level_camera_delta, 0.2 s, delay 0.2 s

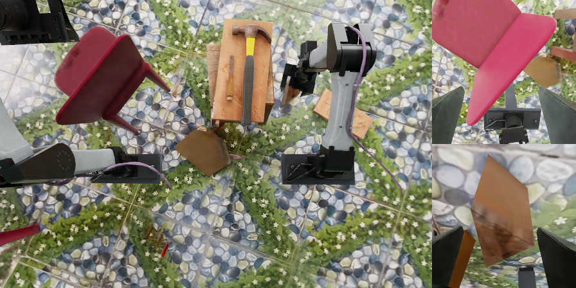R 301 1072 332, -2 100 5, 97 3 -25, 87. L -367 488 279, 1 88 48, 100 -1 1, 87. Camera 1161, -4 100 9, 100 4 0

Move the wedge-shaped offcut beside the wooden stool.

R505510500500499496460
